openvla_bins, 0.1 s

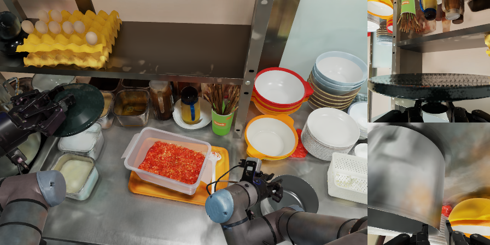R 308 193 883, 72 -9 69, -63 -50 59, 26. L -271 -63 592, 64 -59 48, -76 -49 42, 38. Camera 957, -5 -60 -80

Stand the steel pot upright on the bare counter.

125 116 116 127 124 127 194 128 128 128 128 128 128 1
